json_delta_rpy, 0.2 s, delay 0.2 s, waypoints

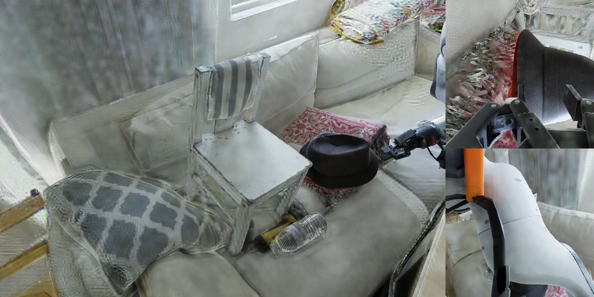R 333 -288 170, 54 76 -36, 11 36 92, 47. Camera 267 587 865, 52 -52 -68, -74 -67 -5

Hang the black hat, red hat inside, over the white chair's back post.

{"arm": {"position": {"x": -11.7, "y": 0.2, "z": -8.3}, "rotation": {"roll": 0.9, "pitch": 2.1, "yaw": 0.5}, "grip": 0.55}}
